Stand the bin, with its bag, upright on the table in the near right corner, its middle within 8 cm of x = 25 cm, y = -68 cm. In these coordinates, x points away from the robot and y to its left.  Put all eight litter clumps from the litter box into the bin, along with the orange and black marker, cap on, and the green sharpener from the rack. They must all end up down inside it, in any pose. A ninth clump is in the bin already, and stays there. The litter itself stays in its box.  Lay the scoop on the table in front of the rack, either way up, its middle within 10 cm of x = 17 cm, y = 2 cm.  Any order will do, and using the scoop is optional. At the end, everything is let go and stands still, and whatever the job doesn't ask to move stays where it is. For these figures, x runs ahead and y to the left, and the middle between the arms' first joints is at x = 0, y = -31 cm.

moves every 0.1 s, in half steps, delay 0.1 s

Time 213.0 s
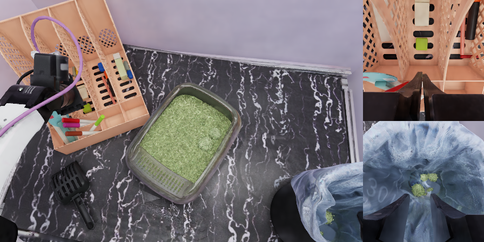C571 R598618244527573562593497464034 L421664319479585548592501540000

R399430531489470510500
R365484560483458511500
R361518573481458509500
R367548584478458503500
R374558593479458497500
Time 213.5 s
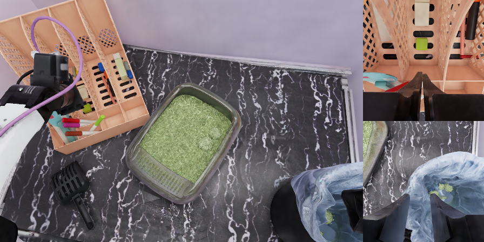C571 R570608259502575566600499497034 L421664319479585548592501540000

R383572600482454488506
R388580607485450482506
R400598607484444476509
R408612606484440470505
R416624603481436466509
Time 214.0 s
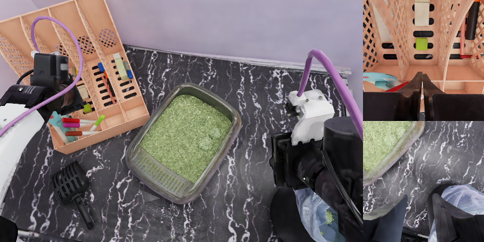C571 R549623276491582556596492527044 L421664319479585548592501540000

R417630599480434462506
R417630597480432462509
R418632593478432463505
R429632583477436465508
R441634567474440463505
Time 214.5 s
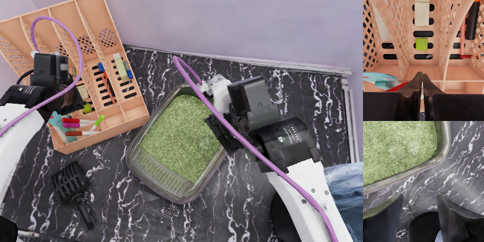C571 R530647298488589543575480563056 L421664319479585548592501540000

R470628531469454468500
R490620501468468472500
R511582478471480480500
R518548473478488487500
R515522476485492492500
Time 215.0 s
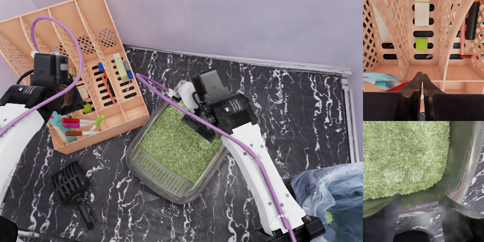C571 R524664304492595532559479578059 L421664319479585548592501540000

R513516478487496494500
R513516478487496494500
R513516478487496494500
R511516480489498495500
R508516487492498497500
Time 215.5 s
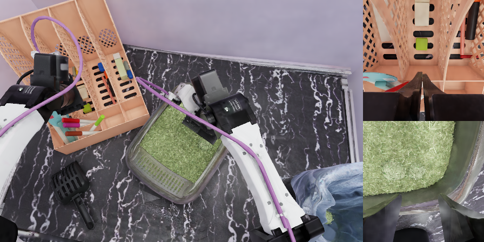C571 R525665303493595529557480579059 L421664319479585548592501540000

R505514491494500499500
R503514492
R501512494
R501510496
R500506498
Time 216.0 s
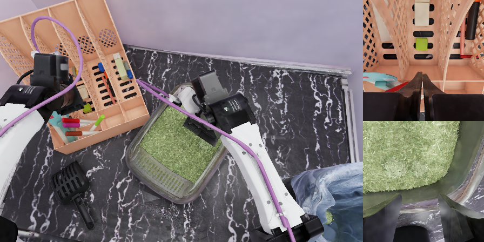C571 R526665302494596527557481580059 L421664319479585548592501540000

R500506500
R500506500
hold
R496500503
R497498505
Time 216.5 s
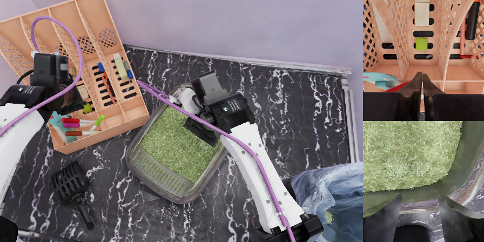C571 R526667301494596526557482580059 L421664319479585548592501540000

R497498505
R499498504
R497498505
R497498505
R501526508496500499500
R504552512489500495500
R506580513485500494500
R513598508481500493500
R520586499485500494500
R520564501492500497500
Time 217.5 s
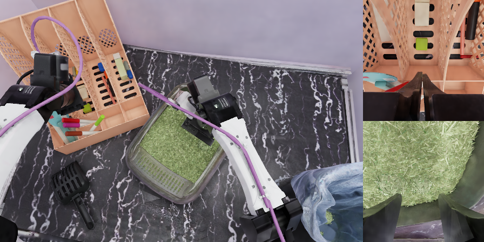C571 R526682304497598518556486582059 L421664319479585548592501540000

R517542504
R510548503
R504534497
R498516502
R498504502
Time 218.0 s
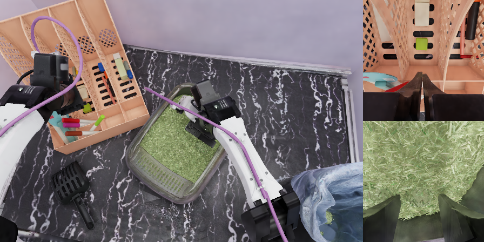C571 R528688304498599517557487581059 L421664319479585548592501540000

hold
hold
hold
R502502498500498500460
R502500498500498500460
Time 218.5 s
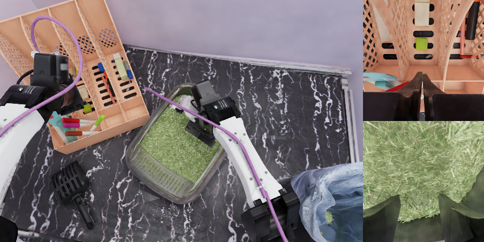C571 R528689304498599517556487582043 L421664319479585548592501540000

R502496500500500500460
R500494500500500500463
R500492500500500500463
R500492502500500502463
R500494500
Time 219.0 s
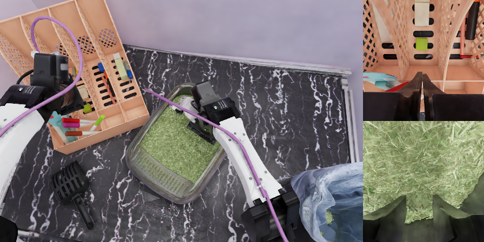C571 R528689304497599516556488582038 L421664319479585548592501540000

R500494500
R500494500
R500494500
R500494500
R500494500
R500494500
R500494500
R500494500
R500494500
R500494500
R500494500
R500494500
R493468497506500501490
R485442494512500502490
R477398491520502511490
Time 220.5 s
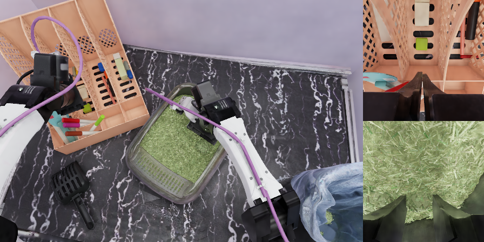C571 R528688303497599516556488582038 L421664319479585548592501540000

R471362492527502520490
R467334499528506542490
R464324503527508559490
R490334485525520561490
R524350468520532556490
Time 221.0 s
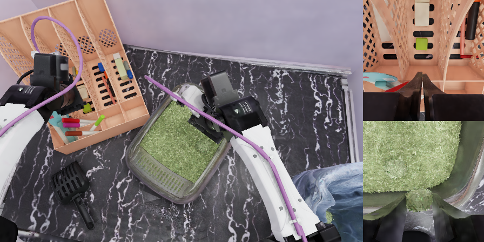C571 R525656301476592531560489579038 L421664319479585548592501540000

R558370443518550540490
R569376435521560531490
R575384433520566523490
R585392433519572519490
R598400437516576516490
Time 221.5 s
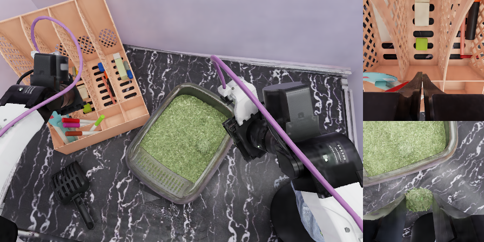C571 R540629284472582549584496555038 L421664319479585548592501540000

R609414430512578512490
R620430420507578509490
R625444411503578508490
R633466402497576507490
R639482399495574505490
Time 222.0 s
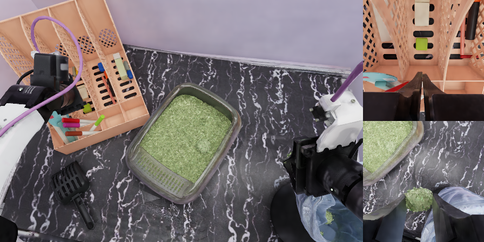C571 R562609266491574566599500513038 L421664319479585548592501540000

R643506396490568503490
R643520396488564502490
R634558404484556500490
R623586415482548503490
R585634447478530503490
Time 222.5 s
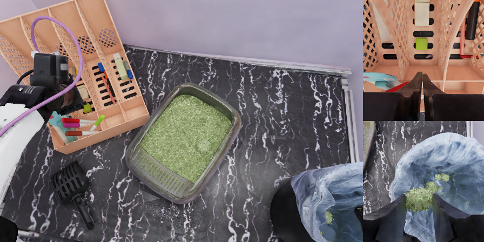C571 R589611242518578560595501469038 L421664319479585548592501540000

R558658481480514505490
R531672516484502502490
R523670533490496501490
R521656535494498499490
R519646534497498496490
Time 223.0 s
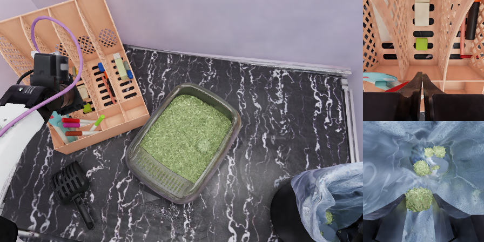C571 R593645234515590542593502463038 L421664319479585548592501540000

R512632529498496498490
R510624525498496500490
R504610526497496505490
R499608524495494509490
R497594523495494509490
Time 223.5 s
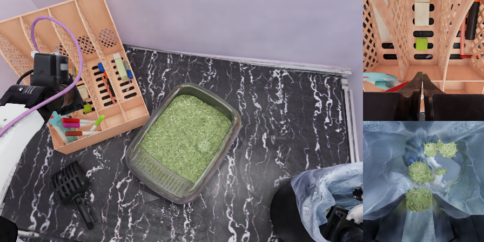C571 R592668233510593535593504463038 L421664319479585548592501540000

R495582519497494508490
R501554518501494504514
R503534518502496500514
R504524516502496498514
R504522512
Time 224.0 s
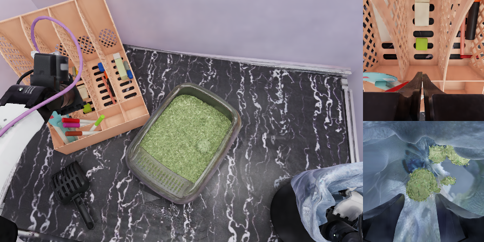C571 R592675234506594534593507464051 L421664319479585548592501540000

R501522508
R501522506
R500520502
R500514502
R502506502
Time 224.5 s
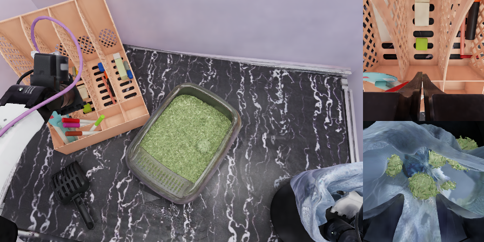C571 R592678235506594534593507465051 L421664319479585548592501540000

hold
hold
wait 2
R506474501503502495500
R511446505507504491500
R518398510514506486500
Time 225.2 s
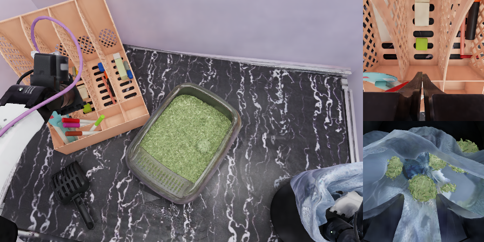C571 R592677235506594534594506466051 L421664319479585548592501540000

R525352517521506479500
R523318521525506478500
R518310514524506482500
R506314499517506489500
R500318486513504494500
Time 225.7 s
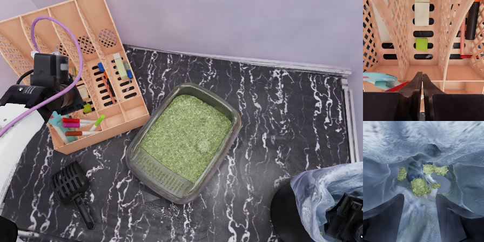C571 R597642243519583553594500465051 L421664319479585548592501540000

R487322480510502497500
R475328479508498499500
R434366504504486501500
R397398525500474502500
R360450549497464505500
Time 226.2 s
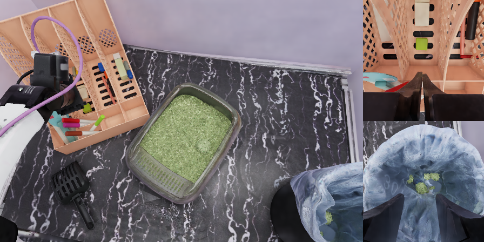C571 R590612247517575564597499475051 L421664319479585548592501540000

R355480561495464505500
R361510571494464501500
R368520580496462499500
R377534589497456494506
R383540600499452492506
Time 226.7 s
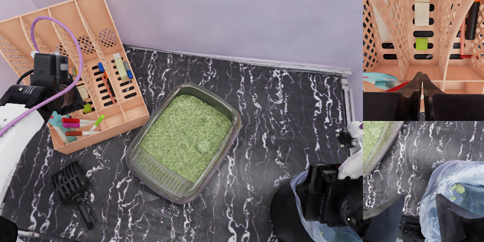C571 R559617261495582558599499510053 L421664319479585548592501540000

R392556603498446488510
R394568602496440486506
R397580600494434485510
R399582598492430487506
R399584596492428487510
